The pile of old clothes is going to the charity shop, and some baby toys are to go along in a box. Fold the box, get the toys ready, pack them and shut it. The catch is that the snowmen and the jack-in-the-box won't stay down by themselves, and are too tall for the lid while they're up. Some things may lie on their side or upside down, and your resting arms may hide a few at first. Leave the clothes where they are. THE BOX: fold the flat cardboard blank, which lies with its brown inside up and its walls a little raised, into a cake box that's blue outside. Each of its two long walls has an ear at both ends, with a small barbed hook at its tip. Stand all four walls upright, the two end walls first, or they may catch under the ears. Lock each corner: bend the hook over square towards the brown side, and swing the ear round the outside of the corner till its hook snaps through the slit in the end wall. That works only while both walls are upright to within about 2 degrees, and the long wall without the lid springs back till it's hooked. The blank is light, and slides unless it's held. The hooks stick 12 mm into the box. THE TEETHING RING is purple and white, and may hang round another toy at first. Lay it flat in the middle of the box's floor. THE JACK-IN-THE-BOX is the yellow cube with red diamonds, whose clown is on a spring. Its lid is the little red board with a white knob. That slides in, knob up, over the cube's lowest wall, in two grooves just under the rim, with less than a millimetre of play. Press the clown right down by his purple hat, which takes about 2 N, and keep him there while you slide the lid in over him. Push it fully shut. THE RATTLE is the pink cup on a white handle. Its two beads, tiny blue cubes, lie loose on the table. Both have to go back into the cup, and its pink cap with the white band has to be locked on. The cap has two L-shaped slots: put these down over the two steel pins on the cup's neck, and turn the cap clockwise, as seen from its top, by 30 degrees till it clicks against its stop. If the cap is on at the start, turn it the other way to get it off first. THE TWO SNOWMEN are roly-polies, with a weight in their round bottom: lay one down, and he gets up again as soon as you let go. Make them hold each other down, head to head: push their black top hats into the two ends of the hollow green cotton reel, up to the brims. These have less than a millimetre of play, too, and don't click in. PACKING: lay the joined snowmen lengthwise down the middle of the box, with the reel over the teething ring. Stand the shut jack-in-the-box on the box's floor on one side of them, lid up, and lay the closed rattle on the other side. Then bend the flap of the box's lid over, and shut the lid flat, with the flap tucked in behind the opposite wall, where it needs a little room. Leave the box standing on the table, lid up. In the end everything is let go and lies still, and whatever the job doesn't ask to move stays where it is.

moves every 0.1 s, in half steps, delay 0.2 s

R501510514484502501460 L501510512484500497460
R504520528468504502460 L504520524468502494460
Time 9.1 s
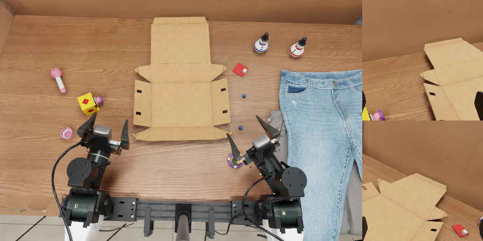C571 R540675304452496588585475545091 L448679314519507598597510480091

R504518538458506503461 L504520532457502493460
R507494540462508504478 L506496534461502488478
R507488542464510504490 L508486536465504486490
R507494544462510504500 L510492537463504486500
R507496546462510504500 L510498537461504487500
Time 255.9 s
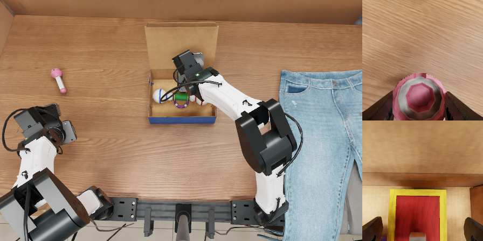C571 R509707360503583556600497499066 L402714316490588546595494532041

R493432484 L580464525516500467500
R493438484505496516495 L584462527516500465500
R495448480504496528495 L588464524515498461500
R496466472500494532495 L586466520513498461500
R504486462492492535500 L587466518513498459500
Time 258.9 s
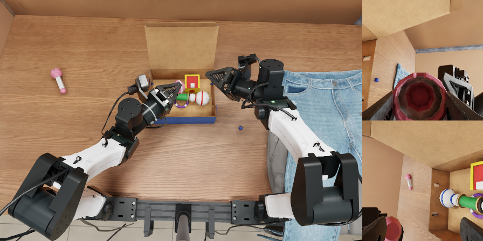C571 R521679343420532551540591506060 L500678336572512569515401502041

R494500444482484533500 L551488521500494476500
R493504448482484529500 L541496517497494480500
R497502448480484537500 L521504515495494488500
R499502448481482541500 L507506510496496494500
R497522450470482534500 L499506508
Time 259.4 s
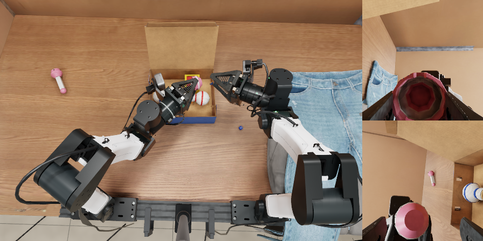C571 R522674340414515549522597510060 L510675339572500569500400500041

R487542461459484523500 L500506506
R480538471469486514500 L500506504
R476530477478490507500 L500508504
R475532480482490505500 L500506502
R471530482486490503500 L500504502
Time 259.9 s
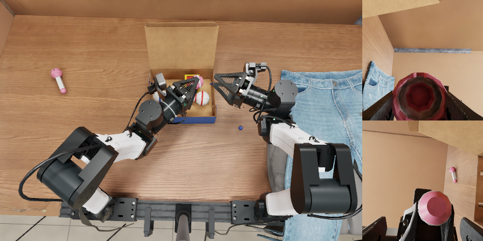C571 R522671337411501546505600506060 L511675340571500570498400502041

R471530484488492503500
R479528485488494501500
R485524485490494501500
R489524485492496501500
R489524485492494501500
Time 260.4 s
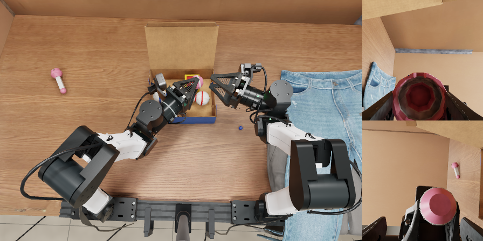C571 R519672337410501543503600504060 L511676340571500570499400502041

R489526485492494499500
R489528485490494499500
R489524485494496498500
R493518488
R495510492
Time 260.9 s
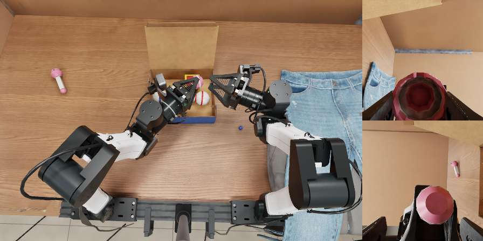C571 R519674336410502543502600501060 L511676340571500570498400502041

R498502496
hold
hold
hold
hold
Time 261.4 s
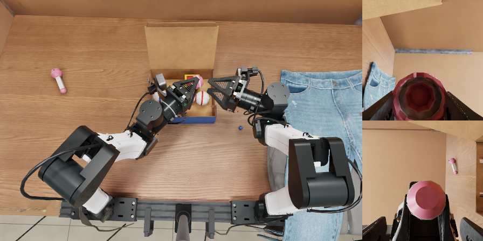C571 R518675335409503542503600500060 L511676340571500570498400502041

R488502493516494495500 L486504493486508499500
R475506488529488490500 L473508486474516498500
R465512484541484487500 L464502474464524494500
R463516482545482485500 L460484467463528488500
R463516480547482485500 L461488458461532487500
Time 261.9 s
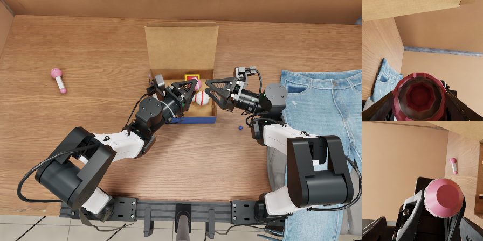C571 R516675334408501539505599510060 L508680340572510568501401513041

R463512480549482483500 L465494454459534487500
R461510483551482483500 L467496452457534487500
R461508485553482485500 L471490452459536485500
R463506488553482485500 L475480458465534484500
R469502492549484487500 L479474461471532484500
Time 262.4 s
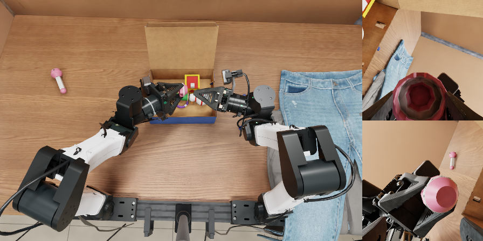C571 R507679329404501527513590541060 L498684335582528551502411546040

R474492498545486489500 L484472463477528485500
R482490503534490494500 L492470470487522487500
R484490505528492496500 L492470474491518489500
R486490505526492496500 L490474477491518491500
R484490503526492496500 L485478479490516493500
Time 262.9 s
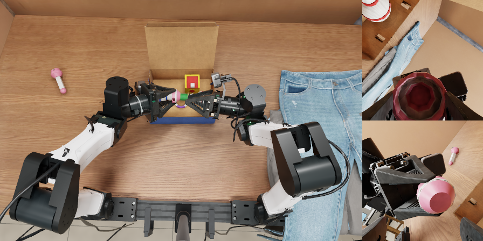C571 R502681327402503520515578560060 L494684331588531535503421561040

R482490503526492494500 L487476479491516493500
R482492503524492494500 L487476479491516493500
R486488505522492497500 L491478483495514492500
R491482509518494499500 L493478486501512492500
R495482508512496501500 L497482488504508494500
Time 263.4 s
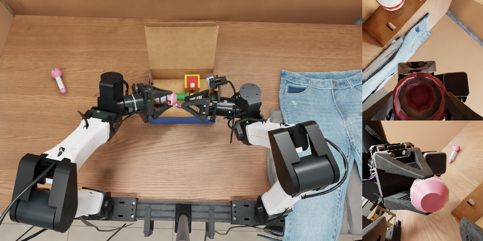C571 R499683326402505517515572568060 L491684329591533527506428569040

R497482508508496501500 L497486488502506494500
R497482508506498502500 L497488490500506496500
R497484508506498502500 L497490490500504496500
R496488506 L497490492
R498492504 L500490494
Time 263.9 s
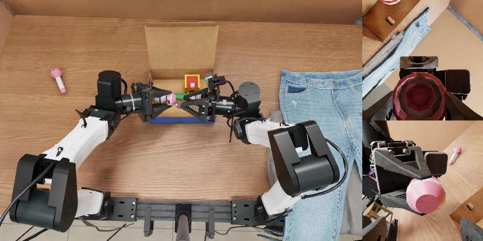C571 R499682326401504516515568572060 L491683328592531524506428569040

R498496502 L500492496
L500494498
hold
hold
hold
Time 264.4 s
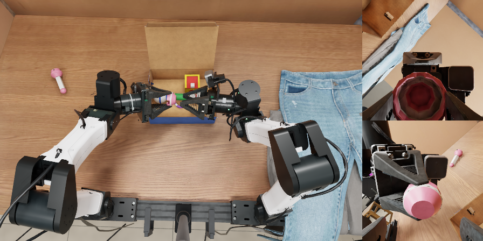C571 R499681327401504515514567573060 L491682328593530523506427568040

R486502501498498502500
R474502504498496504500
R474504504496496504500
R478504505492500503500
R482502507492504501500
R481500509496504500500
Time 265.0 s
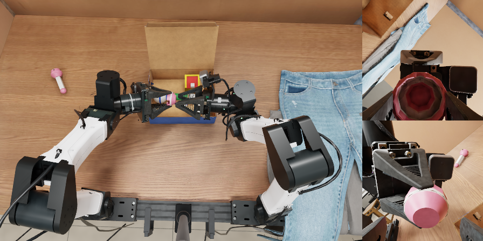C571 R494681326401502511510566574060 L491681328593530523506427568041

R489502513496506500500
R491506515496508500500
R489506513494508500500
R485504513496508500500
R487502515496508500500
